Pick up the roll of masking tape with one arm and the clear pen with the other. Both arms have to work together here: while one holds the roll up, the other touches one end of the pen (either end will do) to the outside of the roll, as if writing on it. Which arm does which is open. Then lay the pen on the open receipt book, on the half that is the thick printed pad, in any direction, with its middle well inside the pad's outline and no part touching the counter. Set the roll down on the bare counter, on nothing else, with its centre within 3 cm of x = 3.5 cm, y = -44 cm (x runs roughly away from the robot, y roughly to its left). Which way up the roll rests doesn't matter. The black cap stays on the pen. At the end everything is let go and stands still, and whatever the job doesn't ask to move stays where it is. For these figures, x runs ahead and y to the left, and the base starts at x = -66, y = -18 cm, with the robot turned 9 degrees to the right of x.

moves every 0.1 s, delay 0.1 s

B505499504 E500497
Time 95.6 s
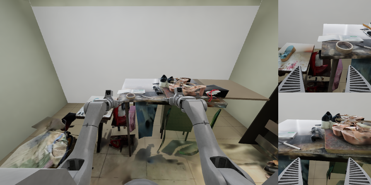C527 R567616447504543590600497497118e551595290 L446622444501547589600499500119e435596289 E500527

B510498506
B514497508
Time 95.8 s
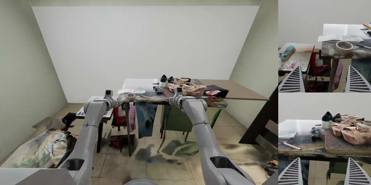C527 R567615447504543590600497497118e551595290 L446622444501547589600499500119e435596289 E500527

B518497509
B520496509
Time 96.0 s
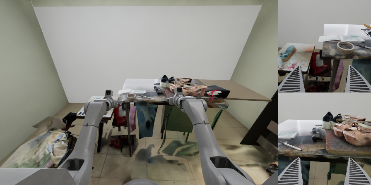C527 R567615447504543590600497497118e551595290 L446622444501546589600499500119e435596289 E500527

B521496509
B521495509
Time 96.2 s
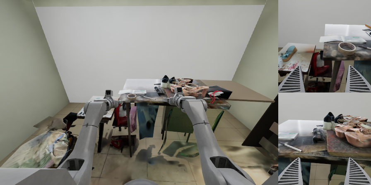C527 R567615447504543590600497497118e551595290 L446622444501546589600499500119e435596289 E500527

B521495509
B521495509
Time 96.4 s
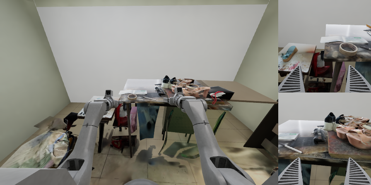C527 R567615447504543590600497497118e551595290 L446622444501546589600499500119e435596289 E500527

B521495509
B521495509
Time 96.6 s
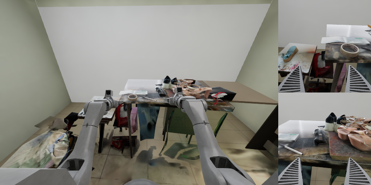C527 R567615447504543590600497497118e551595290 L446622444501546589600499500119e435596289 E500527

B521495509
B521495509
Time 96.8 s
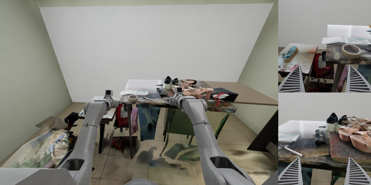C527 R567615447504543590600497497118e551595290 L446622444501546589600499500119e435596289 E500527

B521495509
B522495509
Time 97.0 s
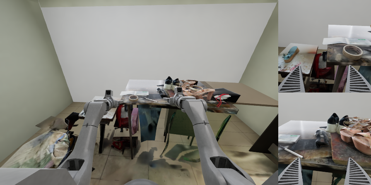C527 R567615447504543590600497497118e551595290 L446622444501546589600499500119e435596289 E500527

B522495509
B522495509
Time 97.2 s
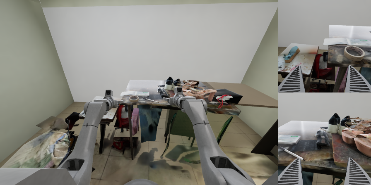C527 R567615447504543590600497497118e551595290 L446622444501546589600499500119e435596289 E500527

B521495510
B521495510
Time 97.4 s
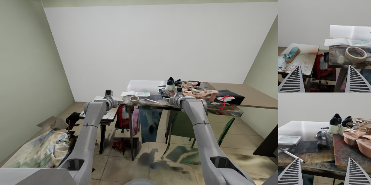C527 R567615447504543590600497497118e551595290 L446622444501546589600499500119e435596289 E500527

B521495509
B521495509
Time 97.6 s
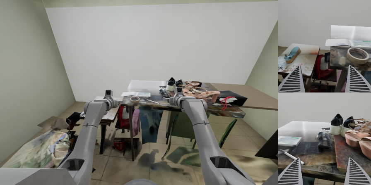C527 R567615447504543590600497497118e551595290 L446622444501546589600499500119e435596289 E500527

B521495509
B521495509
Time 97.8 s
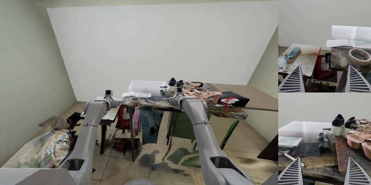C527 R567615447504543590600497497118e551595290 L446622444501546589600499500119e435596289 E500527

B521495509
B521495509
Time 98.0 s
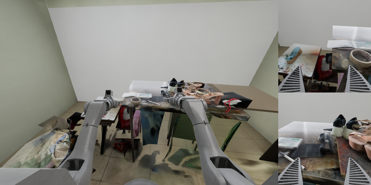C527 R567615447504543590600497497118e551595290 L446622444501546589600499500119e435596289 E500527

B521495509
B521495509
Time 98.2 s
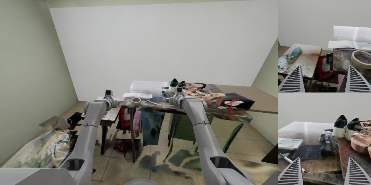C527 R567615447504543590600497497118e551595290 L446622444501546589600499500119e435596289 E500527

B521495509
B521495509
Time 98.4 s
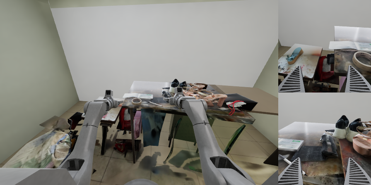C527 R567615447504543590600497497118e551595290 L446622444501546589600499500119e435596289 E500527

B521495510
B521495510
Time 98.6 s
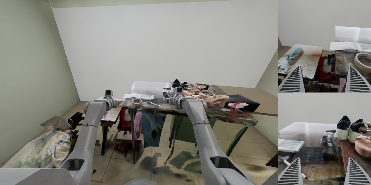C527 R567615447504543590600497497118e551595290 L446622444501546589600499500119e435596289 E500527

B521495509
B521495509
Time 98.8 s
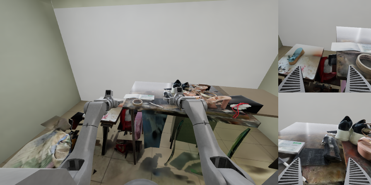C527 R567615447504543590600497497118e551595290 L446622444501546589600499500119e435596289 E500527

B521495509
B521495509
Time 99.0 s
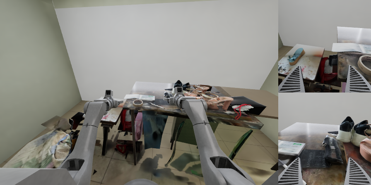C527 R567615447504543590600497497118e551595290 L446622444501546589600499500119e435596289 E500527

B521495509
B521495509
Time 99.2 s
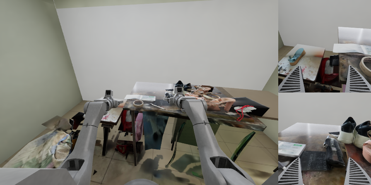C527 R567615447504543590600497497118e551595290 L446622444501546589600499500119e435596289 E500527

B521495509
B521495509
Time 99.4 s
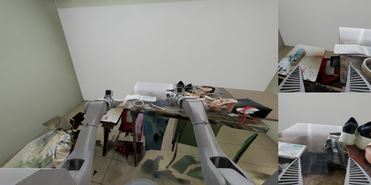C527 R567615447504543590600497497118e551595290 L446622444501546589600499500119e435596289 E500527

B521495509
B521495509
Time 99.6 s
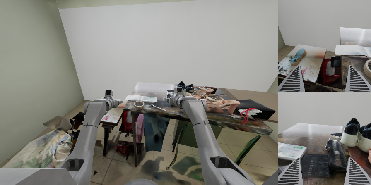C527 R567615447504543590600497497118e551595290 L446622444501546589600499500119e435596289 E500527

B521495510
B521495510
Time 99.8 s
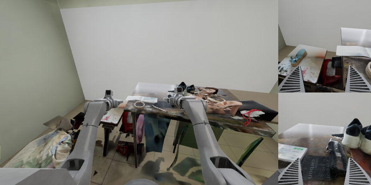C527 R567615447504543590600497497118e551595290 L446622444501546589600499500119e435596289 E500527

B521495509
B521495509
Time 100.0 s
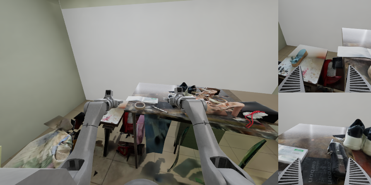C527 R567615447504543590600497497118e551595290 L446622444501546589600499500119e435596289 E500527

B521495509
B521496509
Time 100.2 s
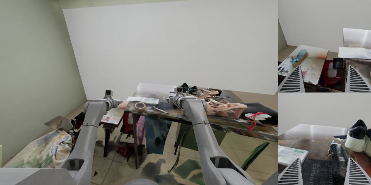C527 R567615447504543590600497497118e551595290 L446622444501546589600499500119e435596289 E500527

B521496509
B521496509
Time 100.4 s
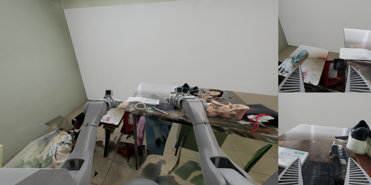C527 R567615447504543590600497497118e551595290 L446622444501546589600499500119e435596289 E500527

B521496509
B521497510
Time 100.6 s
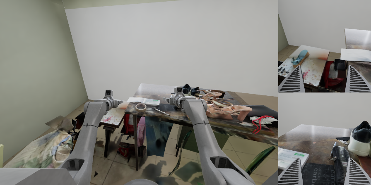C527 R567615447504543590600497497118e551595290 L446622444501546589600499500119e435596289 E500527

B521497510
B522497509
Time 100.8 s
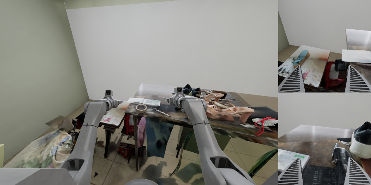C527 R567615447504543590600497497118e551595290 L446622444501546589600499500119e435596289 E500527

B522497509
B522498509
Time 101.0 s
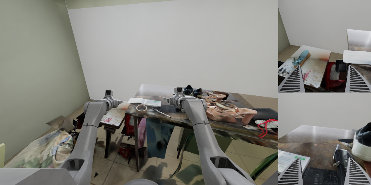C527 R567615447504543590600497497118e551595290 L446622444501546589600499500119e435596289 E500527

B522498509
B522498509
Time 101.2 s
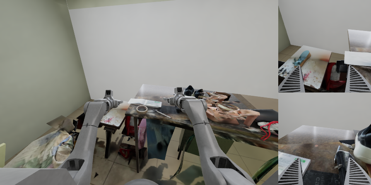C527 R567615447504543590600497497118e551595290 L446622444501546589600499500119e435596289 E500527

B521498509
B521498509
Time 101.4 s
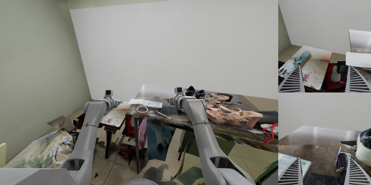C527 R567615447504543590600497497118e551595290 L446622444501546589600499500119e435596289 E500527

B521498509
B522498509
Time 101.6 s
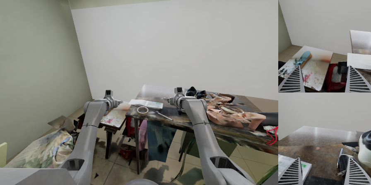C527 R567615447504543590600497497118e551595290 L446622444501546589600499500119e435596289 E500527

B522498509
B522498510
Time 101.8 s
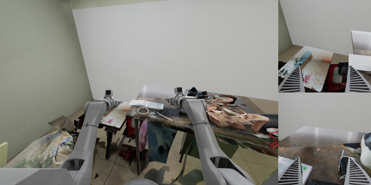C527 R567615447504543590600497497118e551595290 L446622444501546589600499500119e435596289 E500527

B522498510
B522498509
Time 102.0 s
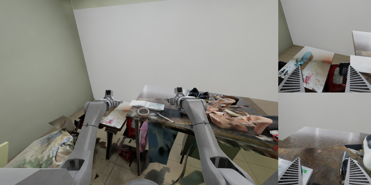C527 R567615447504543590600497497118e551595290 L446622444501546589600499500119e435596289 E500527

B522498509
B522498509
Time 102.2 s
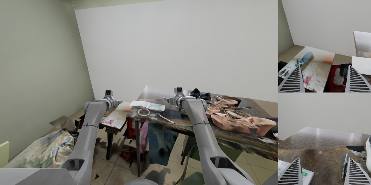C527 R567615447504543590600497497118e551595290 L446622444501546589600499500119e435596289 E500527

B522498509
B522498509
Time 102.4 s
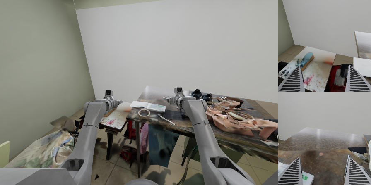C527 R567615447504543590600497497118e551595290 L446622444501546589600499500119e435596289 E500527

B522498509
B521498509
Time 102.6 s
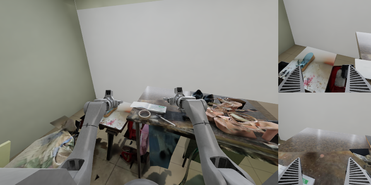C527 R567615447504543590600497497118e551595290 L446622444501546589600499500119e435596289 E500527

B521498509
B521498509
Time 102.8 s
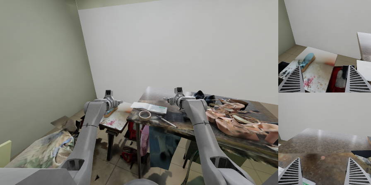C527 R567615447504543590600497497118e551595290 L446622444501546589600499500119e435596289 E500527

B522498510
B522498510
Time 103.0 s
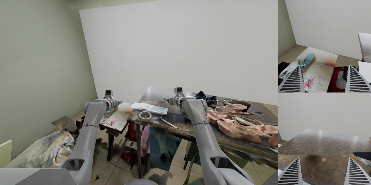C527 R567615447504543590600497497118e551595290 L446622444501546589600499500119e435596289 E500527

B522498509
B517499506
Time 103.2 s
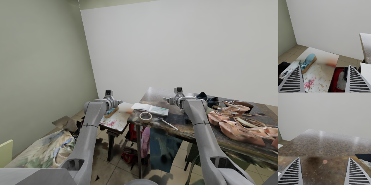C527 R567615447504543590600497497118e551595290 L446622444501546589600499500119e435596289 E500527

B512500504
B507500502
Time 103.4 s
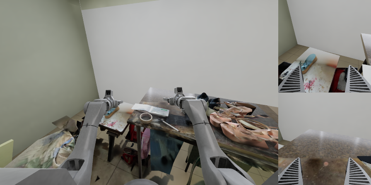C527 R567615447504543590600497497118e551595290 L446622444501546589600499500119e435596289 E500527

hold
hold
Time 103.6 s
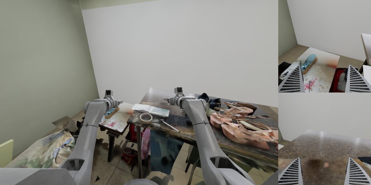C527 R567615447504543590600497497118e551595290 L446622444501546589600499500119e435596289 E500527

hold
hold
R499500496499497499482 L506499496498502500460
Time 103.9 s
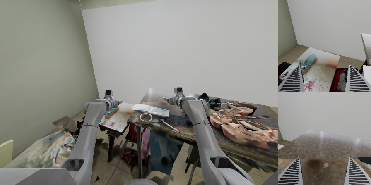C527 R567615447504543590600497497118e551595290 L446622444501546589600499500119e435596289 E500527

R498500492497493498482 L511497491496503501460
R496500485495488497493 L520492486495505502460
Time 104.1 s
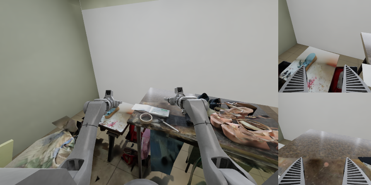C527 R567616445500545589600496502099e554595290 L448622442502549587600500498074e435595289 E500527

R495498481494485496500 L525489482493507502469
R498498479494485495500 L525488480492508502479
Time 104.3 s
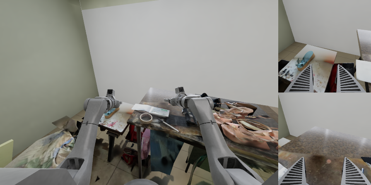C527 R565616441491549587599494513099e561596290 L454621438506554584600501493047e435594291 E500527

R498498479493485495500 L525486480493508502500
R498496480493484495500 L527488480496508502500
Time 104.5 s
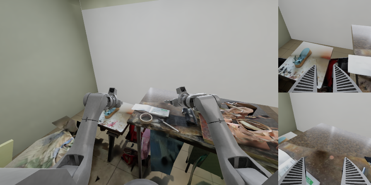C527 R563616436483554582597492525099e570595290 L459619433509559580599502487042e434593293 E500527

R502495489497491497500 L516492489496505502500
R503496489497491497500 L516494487494505502500e442466520
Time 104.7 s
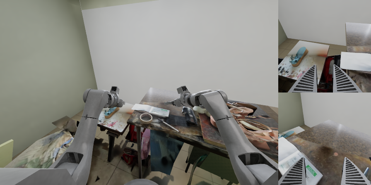C527 R564615433478557579594491532099e577593291 L462617431512560579599503483042e432592294 E500527

R495498482495486497500 L523496480490507503500e430453528
R500497480494485495500 L522494472487508505500e430443534
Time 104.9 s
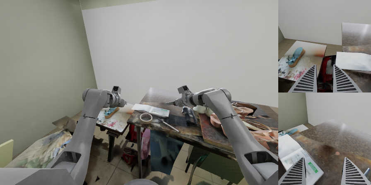C527 R562615429471560574590491542099e583591291 L468616430516561578598501480042e428590296 E500527

R500497481494485495500 L522495464485509506500e439440535
R500495482494484495500 L524497457484509507500e450440536
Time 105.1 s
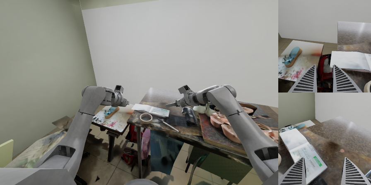C527 R560616424465565567584491553099e590587292 L474616428518564575597501476042e422585299 E500527

R499495477493485494500 L524499454483510507500e462444535
R500495474492487494500 L524500453483510507500e451420537
